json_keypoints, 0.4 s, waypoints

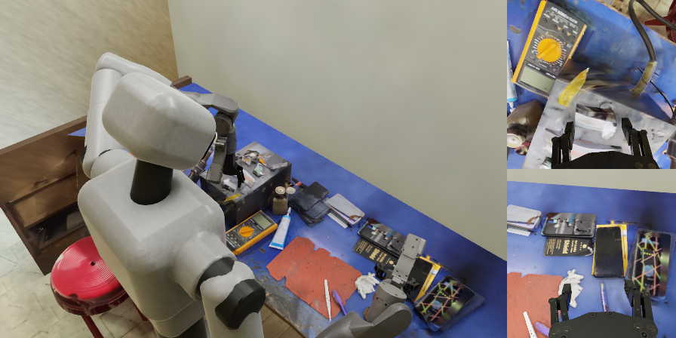R 464 -329 169, 77 22 -60, 26 -96 -1, 72. L 369 245 158, 0 0 -100, -53 85 0, 65. Camera -199 -504 1054, 50 55 -67, 74 -67 0
{"right": {"points": [370.9, -354.9, 241.3, 451.4, -284.4, 169.9, 475.6, -373.5, 169.0]}, "left": {"points": [368.8, 245.0, 278.0, 346.2, 280.4, 157.9, 391.2, 208.9, 158.1]}}

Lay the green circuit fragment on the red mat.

{"left": {"points": [378.5, 243.3, 302.9, 355.4, 279.3, 183.0, 401.7, 207.8, 182.9]}}
